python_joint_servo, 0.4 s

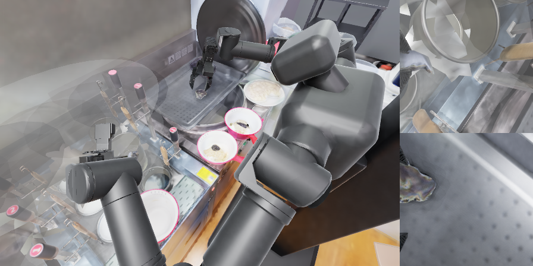R joints -59 -46 53 -88 23 -6 86, 550 -215 317, 17 12 -98, 76 61 21, 70. L joints -14 65 1 -119 26 64 -58, 458 327 358, 37 -49 -79, -77 -64 3, 19. Camera 35 453 951, 38 -51 -77, -80 -60 0
right.servo_j([-1.030, -0.811, 0.921, -1.542, 0.408, -0.096, 1.503])
right.gripper.move(0.070)
left.servo_j([-0.238, 1.127, 0.010, -2.075, 0.461, 1.123, -1.016])
left.gripper.move(0.019)

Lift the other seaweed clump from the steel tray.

right.servo_j([-1.223, -0.683, 1.022, -1.159, 0.372, -0.402, 1.683])
left.servo_j([-0.227, 1.205, -0.136, -1.934, 0.340, 1.160, -0.973])
left.gripper.move(0.017)
